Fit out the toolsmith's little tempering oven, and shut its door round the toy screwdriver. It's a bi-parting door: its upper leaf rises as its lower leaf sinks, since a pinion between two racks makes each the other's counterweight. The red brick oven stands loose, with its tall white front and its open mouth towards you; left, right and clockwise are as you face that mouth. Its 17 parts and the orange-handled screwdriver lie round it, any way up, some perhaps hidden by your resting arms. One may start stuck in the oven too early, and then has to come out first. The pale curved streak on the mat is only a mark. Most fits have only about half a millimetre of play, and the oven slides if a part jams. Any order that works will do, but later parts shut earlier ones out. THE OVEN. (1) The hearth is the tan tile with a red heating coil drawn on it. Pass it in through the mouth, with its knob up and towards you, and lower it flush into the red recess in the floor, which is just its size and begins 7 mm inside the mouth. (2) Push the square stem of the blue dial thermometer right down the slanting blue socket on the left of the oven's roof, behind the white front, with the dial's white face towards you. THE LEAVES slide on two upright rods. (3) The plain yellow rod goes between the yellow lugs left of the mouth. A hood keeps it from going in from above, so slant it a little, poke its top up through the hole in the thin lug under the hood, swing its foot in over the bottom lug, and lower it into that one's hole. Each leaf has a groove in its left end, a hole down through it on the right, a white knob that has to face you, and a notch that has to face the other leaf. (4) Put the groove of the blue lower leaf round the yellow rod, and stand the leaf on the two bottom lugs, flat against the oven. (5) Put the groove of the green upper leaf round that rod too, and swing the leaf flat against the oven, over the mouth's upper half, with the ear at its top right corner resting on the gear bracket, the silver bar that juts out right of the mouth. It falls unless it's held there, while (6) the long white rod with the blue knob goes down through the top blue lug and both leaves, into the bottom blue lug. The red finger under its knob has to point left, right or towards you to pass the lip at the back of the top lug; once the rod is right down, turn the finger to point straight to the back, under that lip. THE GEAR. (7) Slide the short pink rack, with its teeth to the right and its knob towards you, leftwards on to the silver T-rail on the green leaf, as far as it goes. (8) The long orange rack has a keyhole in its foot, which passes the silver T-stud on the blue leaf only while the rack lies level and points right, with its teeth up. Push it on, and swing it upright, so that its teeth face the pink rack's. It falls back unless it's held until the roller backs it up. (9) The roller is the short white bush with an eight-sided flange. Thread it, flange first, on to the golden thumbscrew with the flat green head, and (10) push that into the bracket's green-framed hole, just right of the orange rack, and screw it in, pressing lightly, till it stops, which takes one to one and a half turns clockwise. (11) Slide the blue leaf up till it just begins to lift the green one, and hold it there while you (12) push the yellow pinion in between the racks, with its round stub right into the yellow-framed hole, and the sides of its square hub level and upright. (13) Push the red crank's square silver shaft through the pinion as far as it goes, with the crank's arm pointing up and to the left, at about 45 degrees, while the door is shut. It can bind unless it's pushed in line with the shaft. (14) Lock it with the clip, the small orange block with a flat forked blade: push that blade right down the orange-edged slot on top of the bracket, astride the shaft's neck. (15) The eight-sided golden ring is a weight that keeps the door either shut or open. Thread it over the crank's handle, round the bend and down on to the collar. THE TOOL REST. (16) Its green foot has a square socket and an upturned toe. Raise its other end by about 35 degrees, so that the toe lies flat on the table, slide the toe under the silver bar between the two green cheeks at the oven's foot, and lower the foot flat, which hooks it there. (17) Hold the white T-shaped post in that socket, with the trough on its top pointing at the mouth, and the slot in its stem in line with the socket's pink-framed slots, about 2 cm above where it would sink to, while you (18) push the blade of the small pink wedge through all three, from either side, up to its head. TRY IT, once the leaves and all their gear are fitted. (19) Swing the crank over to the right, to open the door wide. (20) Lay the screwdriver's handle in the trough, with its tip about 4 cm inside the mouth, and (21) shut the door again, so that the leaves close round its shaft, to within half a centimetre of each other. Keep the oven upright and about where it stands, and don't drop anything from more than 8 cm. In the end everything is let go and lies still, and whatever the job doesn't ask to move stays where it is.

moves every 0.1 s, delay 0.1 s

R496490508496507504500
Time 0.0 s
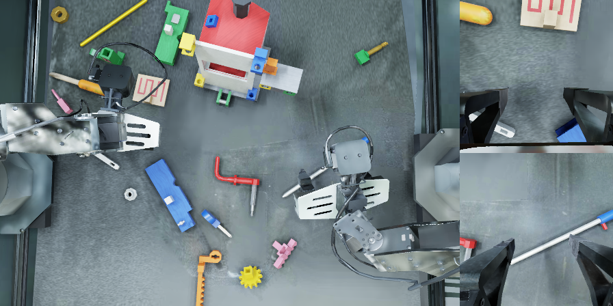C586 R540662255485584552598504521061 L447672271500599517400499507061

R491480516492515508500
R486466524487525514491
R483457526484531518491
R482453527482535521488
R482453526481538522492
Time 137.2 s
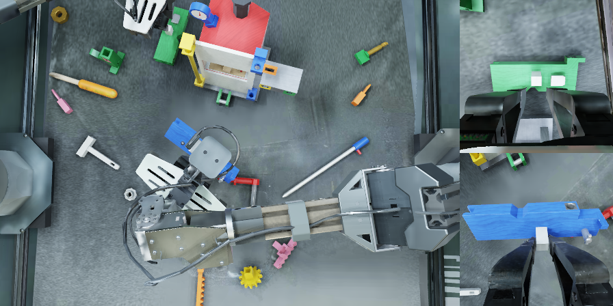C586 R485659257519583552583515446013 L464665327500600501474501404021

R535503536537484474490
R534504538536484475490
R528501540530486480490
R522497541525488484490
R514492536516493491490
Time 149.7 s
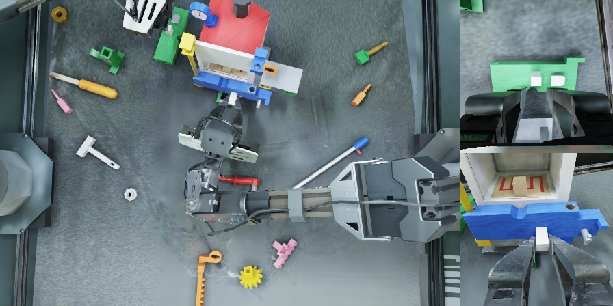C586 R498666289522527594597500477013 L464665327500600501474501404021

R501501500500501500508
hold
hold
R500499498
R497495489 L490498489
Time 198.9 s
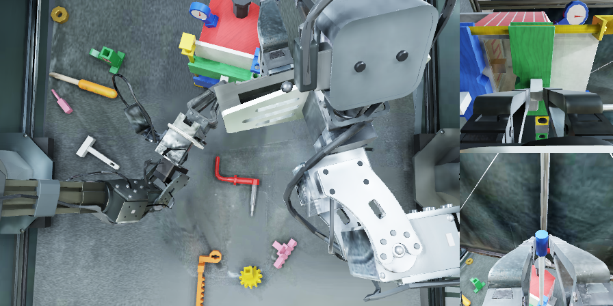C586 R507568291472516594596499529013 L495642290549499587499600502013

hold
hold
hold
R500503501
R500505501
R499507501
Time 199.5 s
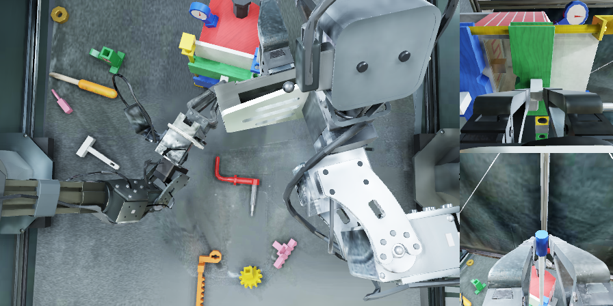C586 R507568291472516595596500529013 L495642290549499587499600502013

R499507501
R500507501
R500507502
R500508502
R500507502
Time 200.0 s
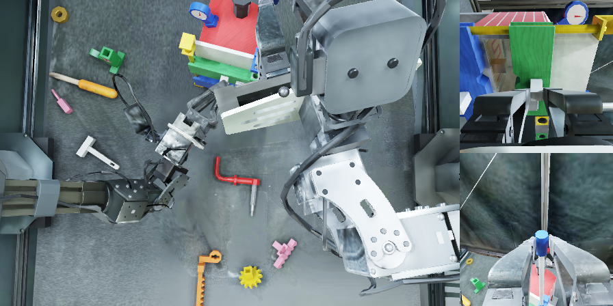C586 R507571291472516595596500529013 L495642290549499587499600502013

R501504501
R500502501
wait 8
R500501499499499500490
R500502500
hold
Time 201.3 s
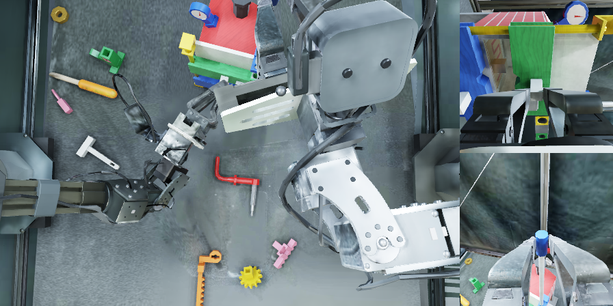C586 R506572292472516595596499529014 L495642290549499587499600502013

hold
hold
hold
hold
hold
hold
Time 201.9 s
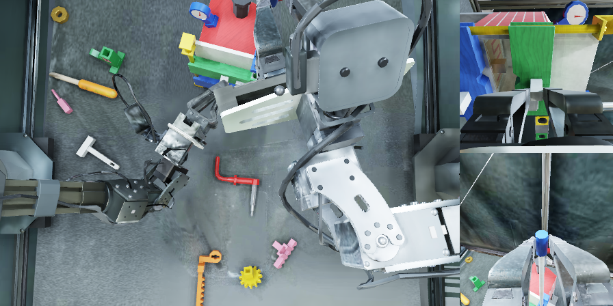C586 R506572292471517594596499529014 L495642290549499587499600502013

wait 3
R500501500
R500502500
R500503500
R500503500
R500502500
R500502500
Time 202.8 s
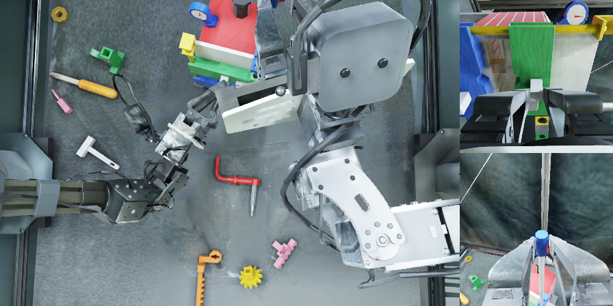C586 R507573292471517594596499530014 L495642290549499587499600502013

R500502500
R500502500
R500501500
R500502500
R500503500
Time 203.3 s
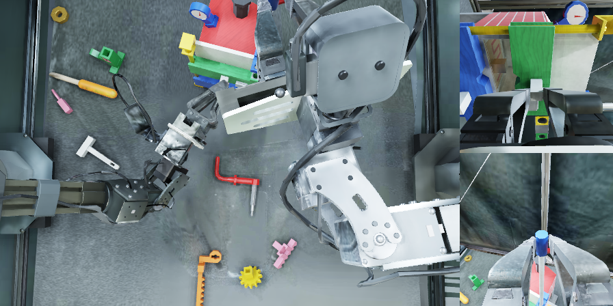C586 R507574292471517594596499530014 L495642290549499587499600502013

R500502500
R500503500
R500504500
R501505500
R500505500
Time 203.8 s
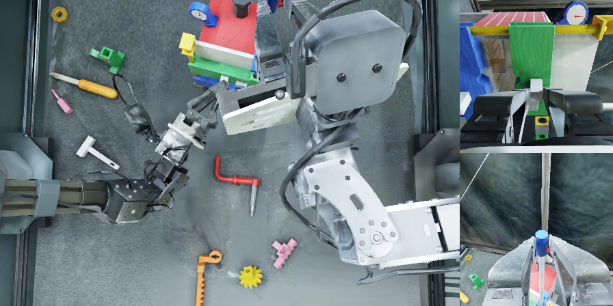C586 R507576292471517594596500530014 L495642290549499587499600502013

R500505500
R500505500
R500505500
R500505500
R500506500
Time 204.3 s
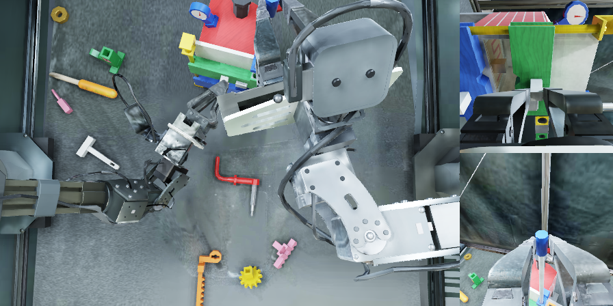C586 R507578292471517594596500530014 L495642290549499587499600502013

R500506500
R500506500
R500505500
R500505500
R500505500
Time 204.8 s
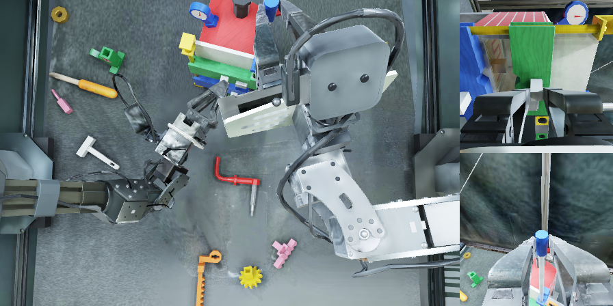C586 R507580292471517594595500530014 L495642290549499587499600502013

R500506500
R500505500
R500506500
R499506500
R500506500
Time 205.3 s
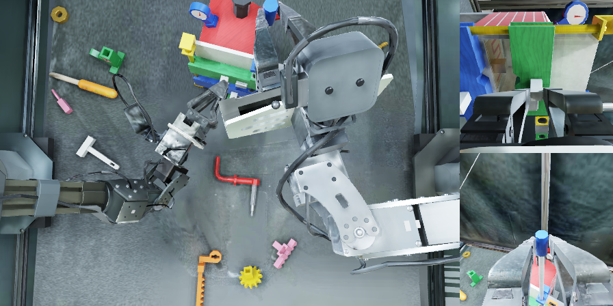C586 R507582292471517594595500530014 L495642290549499587499600502013

R499505500
R500505500
R500506500
R499508500
R499506500
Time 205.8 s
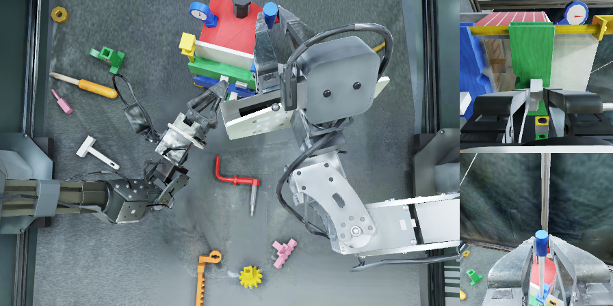C586 R507584292471517594595500530014 L495642290549499587499600502013

R499506500
R499507500
R499507500
R499507500
R499507500
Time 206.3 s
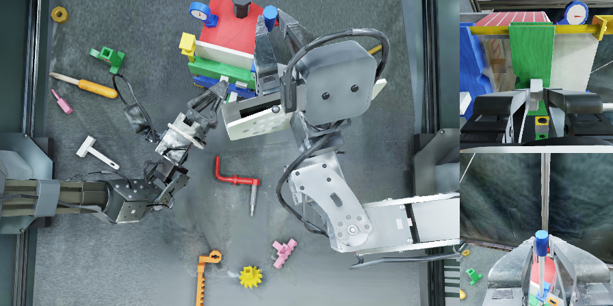C586 R507586292471517594595500530013 L495642290549499587499600502013

R499508500
R499509500
R498511500
R499510500
R499512500
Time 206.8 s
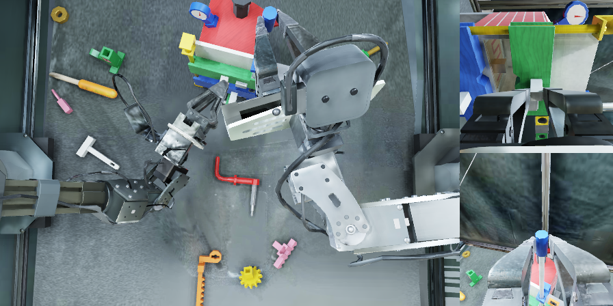C586 R507586292470515594595501530014 L495642290549499587499600502013

R499514500
R499516500
R500500500500500500490
hold
hold
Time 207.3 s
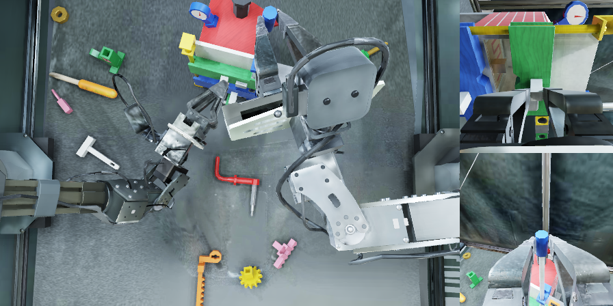C586 R507586292470514594595501531013 L495642290549499587499600502013

R500502500
R500502500
R499503499
hold
hold
hold
R500502500
R500503500
R500503500
R499503500
R500503500
R500504500
R500503500
R500503500
R500504500
R499505500
R500505500
R500504500
R500505500
R500505500
R500505500
R500505500
R500506500
R500505500
R500505500
R500505500
R500505500
R500505500
R500505500
R500505500
R500505500
R500505500
R500505500
R500505500
R499505500
R500506500
R500505500
R500505500
R500505500
R500505500
R500506500
R500505500
R500504500
R499505499
R500504500
R500505500
R499504500
R499505500
R500505500
R500505500
R500505500
R499505500
R500505500
R500505500
R500505500
R500505500
R500500500500500500490
hold
hold
hold
hold
hold
hold
hold
R500500501
R499501501
R501500501
hold
R501501500
R501501499
R499500498
R498500499
R499501500
R499501501
R501501501
R501501501
R501501500
R500501499
R499502499
R498502499
R499502500
R500502500
hold
R500502500
R499502500
hold
hold
R499502500
R500500500
R500500500
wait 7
R499499501
R499499503
R500501502
R503500501
R502500499
R501500497
R498500498
R497500499
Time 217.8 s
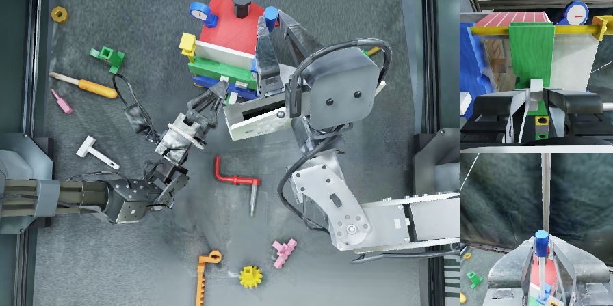C586 R507586292469514594595502531013 L495642290549499587499600502013

R497499501
R498500503
R499498503
R502496502
R503496501
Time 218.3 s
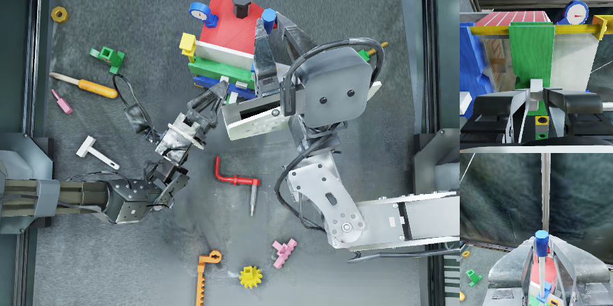C586 R507588292470515594595501530013 L495642290549499587499600502013

R504496501
R503495499
R501495496
R501495496
R499496498
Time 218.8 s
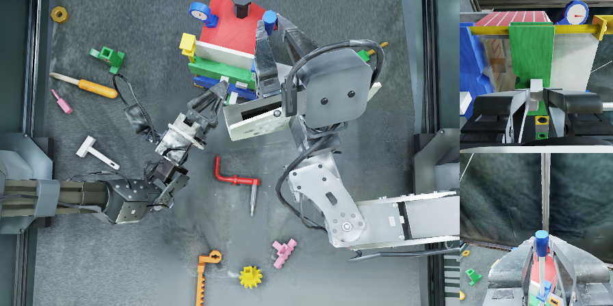C586 R507589292470515594595501530013 L495642290549499587499600502013

R496496499
R496496499
R498495499
R501494500
R501494500
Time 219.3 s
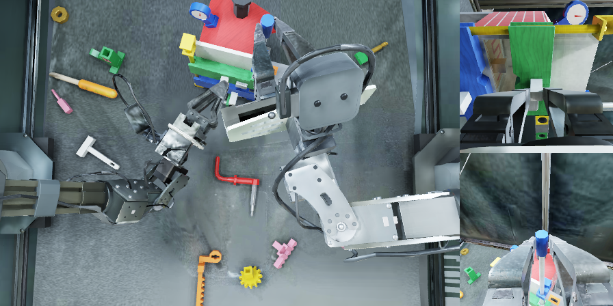C586 R507591292470516594595500530013 L495642290549499587499600502013

R501496500
R500494500
R500494500
R500494500502499502490
R500495500
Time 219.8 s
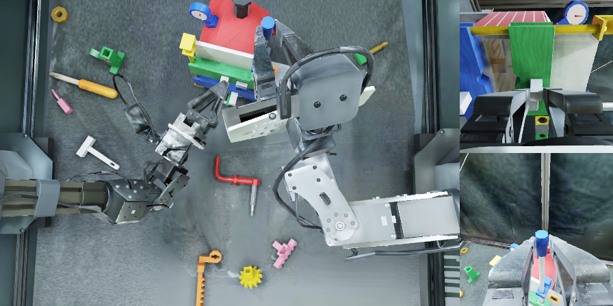C586 R507592292470516594595501530013 L495642290549499587499600502013

R500500500500500500490
R500500500
hold
R500496500
R500497500
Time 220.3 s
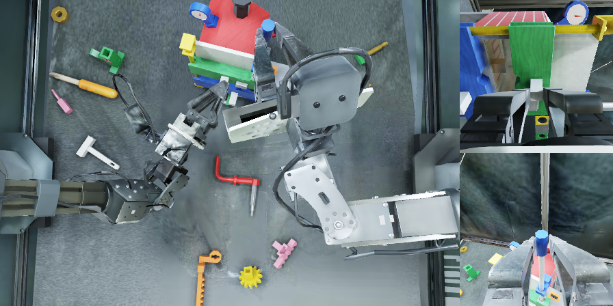C586 R507593292471517594596501530013 L495642290549499587499600502013

R500497500
R500497500
R500497500
R499496500
R500497500
R499496500
R500497500
R500497500
R499496500
R499496500
R500497500
R500496500
R499496500
R500496500
R499496500
R499496500
R499496500
R500496500
R500496500
R499496500
R500496500
R500497500
R499497500
R499496500
R499499500
R500500500
R499502500
R500503500
R499504500
R499503500
R499504500
R499502500
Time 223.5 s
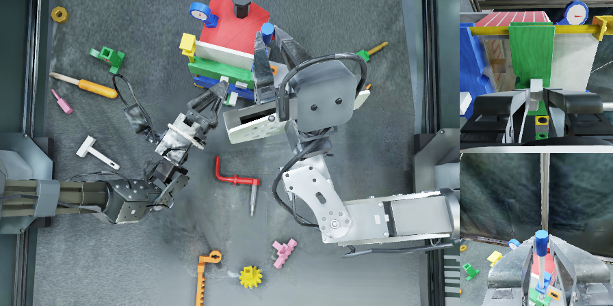C586 R507596292471517594596501530014 L495642290549499587499600502013

R499502500501501500490
R499503500
R499503500
R499502500
R499502501
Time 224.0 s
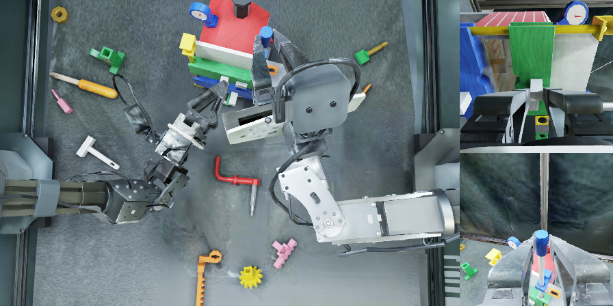C586 R507598292472517594596501529014 L495642290549499587499600502013

R499504500
R499506500
R499506500
R499507500
R499506500501500499490
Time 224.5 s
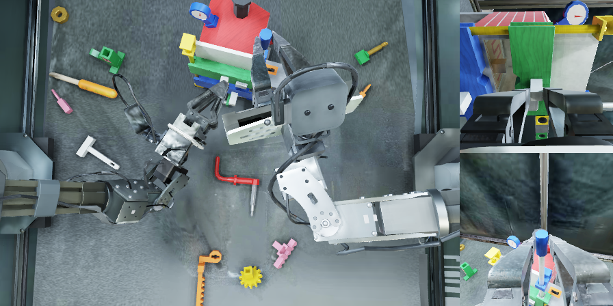C586 R507600292472516595596501528014 L495642290549499587499600502013

R499505500
R499503500
R499505500
R499508500
R499509500
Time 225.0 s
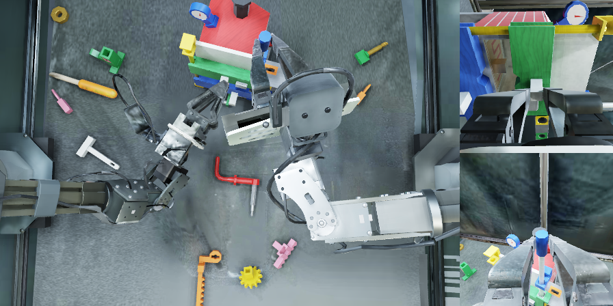C586 R507601292472515595596501528013 L495642290549499587499600502013

R499508500
R500500500
R500500500
hold
R500498500
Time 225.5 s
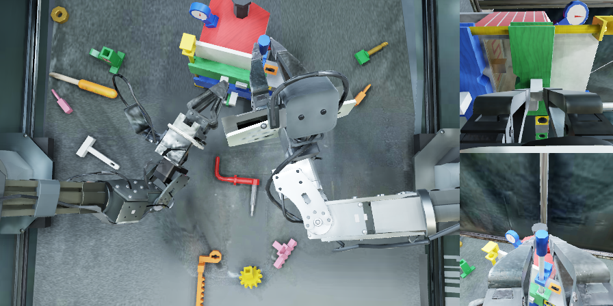C586 R507603292472516595596500528013 L495642290549499587499600502013

R500497500
R500497500 L501500500500500500514
R500497500 L500500500500500500510
R500497500 L500500500500500500507
R500497500 L502500497
R500497500 L502500496
R499498499 L502500496
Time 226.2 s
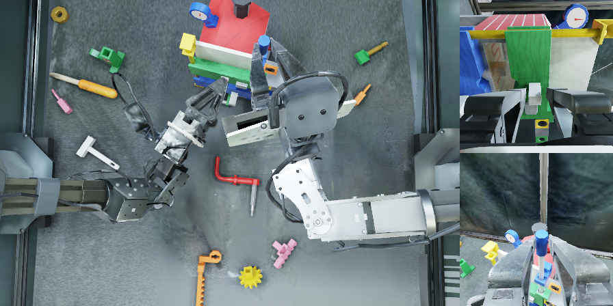C586 R507603292472516595596500528013 L494642291548499588499600502022

R500498500 L496501487
R500498500 L491501478
L486501470497499496500
L484500465494498493500
R500498500 L479499466487493484500
L474498468482488476500
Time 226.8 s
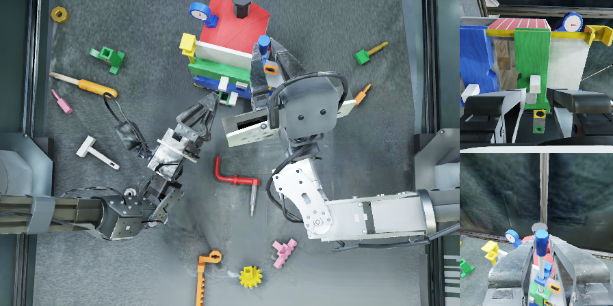C586 R507603292472516595596500528013 L490642283544499590506600498022

R500498500 L471496470479483470500
L471494472477481466500
L471493474476480465500
L471493476476480464500
L471493477477479464500
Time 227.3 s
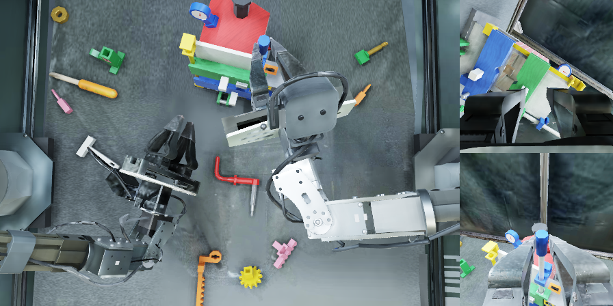C586 R507603292472516595596500528013 L477640272520513597555581478022

L471493478477478465500
L472493477477477465500
L473494477477477465500
L474494477478476466500
L474493477478475466500
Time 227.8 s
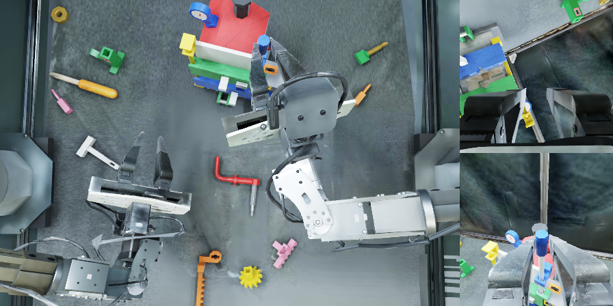C586 R507603292472516595596500529013 L464638265498539592594533489022

L474494476477474467500
L474494475477473467500
L475494474476472469500
L474494474476471471500
L475494474475469472500
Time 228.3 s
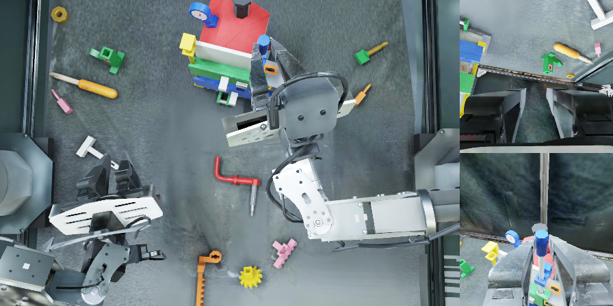C586 R507603292472516595596500529013 L451635256488569572595487528022

L474495475475468474500
L472495475473467477500
L470496473473467479500
L468495471471467482500
L466495469470467485500
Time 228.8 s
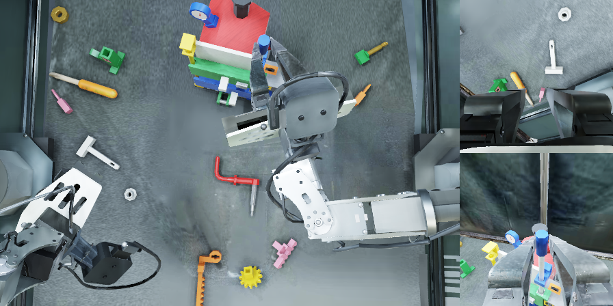C586 R507603292472516595596500529013 L438631246492594535560477577022

L466495469473471489500
L466496469476475493500
L479499478485486497500
L492502488493494499500
L500503495
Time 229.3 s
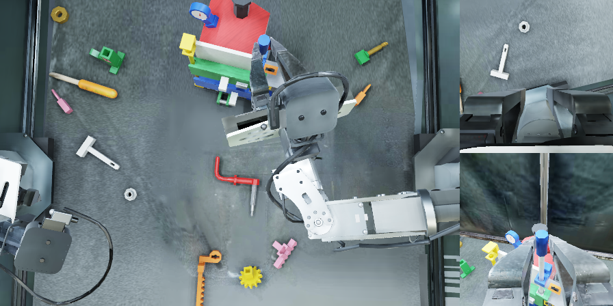C586 R507603292472516595596500529013 L425627236501600501527499596022

L502504496
L503504496
L503504496
L503504496
L503504496
L503504496
L502503497
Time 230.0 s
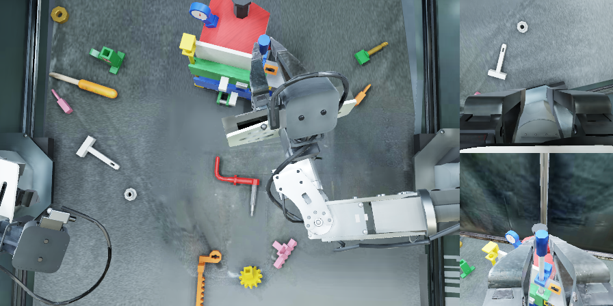C586 R507603292472516595596500529013 L425627235501600500525500597022

L501502498
hold
hold
hold
hold
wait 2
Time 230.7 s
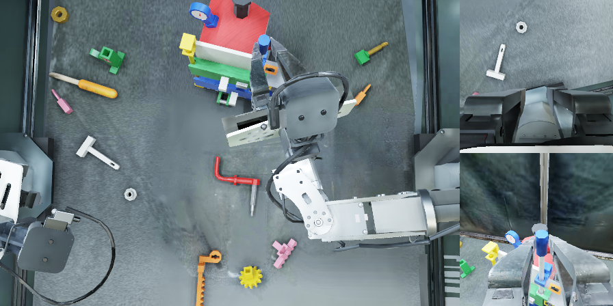C586 R507603292472516595596500529013 L426628235501600500524500597022

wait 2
R500502500
R499503500
R499504500
R499506500
R499508500
R499508500
R499509500
R499510500499501499490
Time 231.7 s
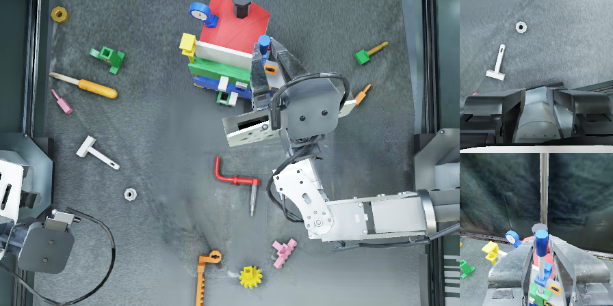C586 R507603292472515595596500529013 L426628235501600500525500597022

R498511500
R498512500
R497513500
R498512501
R498513500
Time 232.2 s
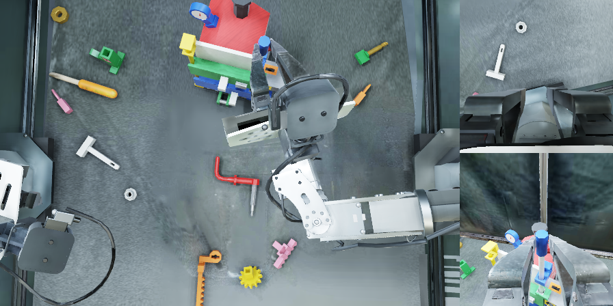C586 R507604292472515595596501528013 L426628235501600500525500597022

R498514500
R498516501
R498515501
R498515500
R498516500
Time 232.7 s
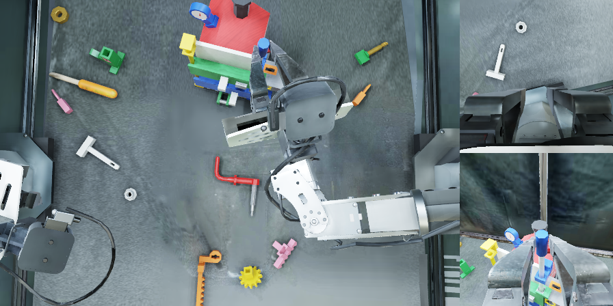C586 R507606292472515595596501528013 L426628235501600500525500597022

R498516500
R498514500
R498514500
R498516500
R498517500
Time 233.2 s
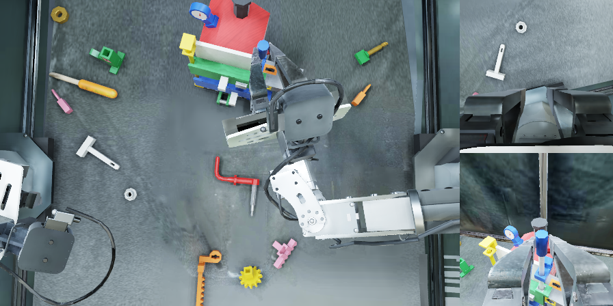C586 R507607292472515595596501528013 L426628235501600500525500597022

R499517500
R498516500
R498516501
R498514500
R499514500
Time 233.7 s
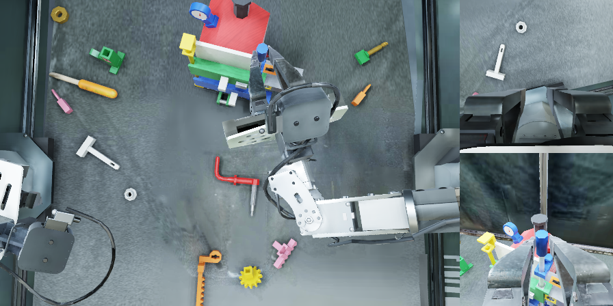C586 R507610292472515595596501528014 L426628235501600500525500597022

R499516501
R499517500
R499514501
R498515500
R499516500
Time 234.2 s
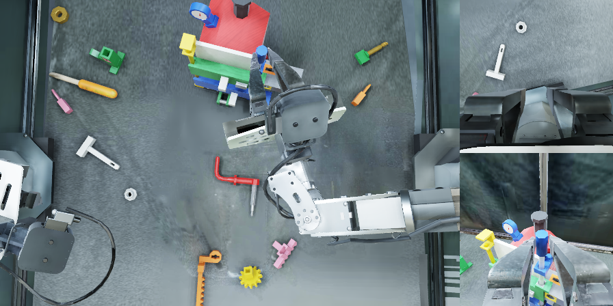C586 R507612292472515595596501528014 L426628235501600500525500597022

R499514501
R499514500
R499515500
R499514500
R499515500
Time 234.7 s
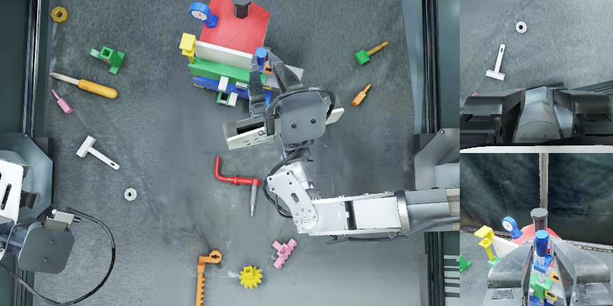C586 R507614292472515595596501528014 L426628235501600500525500597022

R499515501
R499515500
R499515501
R499515500
R499514500
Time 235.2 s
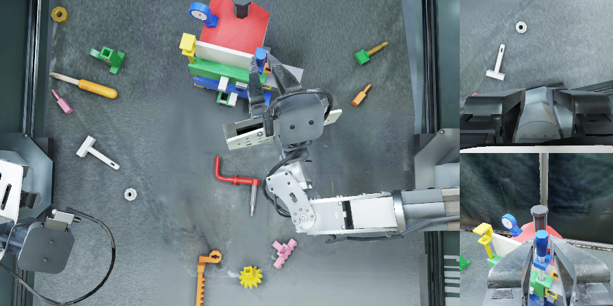C586 R507615292472515595596501528014 L426628235501600500525500597022

R499513500
R499511500
R499511500
R499511500
R499511500
R499510500
R499511500
R499508500
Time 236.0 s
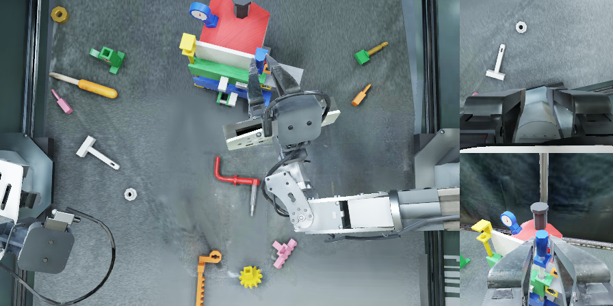C586 R507617292472515595596501528014 L426628235501600500525500597022

R500507500
R500507500
R500507500
R499506500
R499506500
R499506500
R499505500
R500505501
R500505501
R500505501
R499504501
R500504501
R500503501
R500504501
R500504501
R500503501
R500504501
R500503500
R500504501
R500503501
R500503501
R500503501
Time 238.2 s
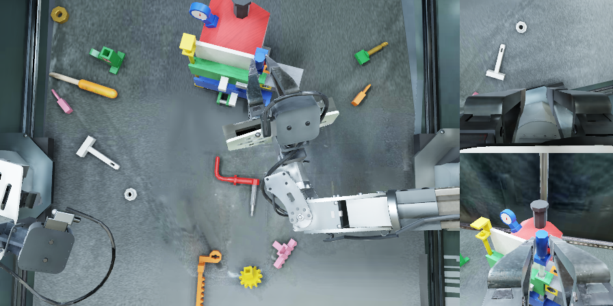C586 R507618292473516595596500528014 L426628235501600500525500597022

R500505501
R500505501
R500505500
R500504501
R500504501
R500504501
R500504501
R500504500
R500503501
R500503501
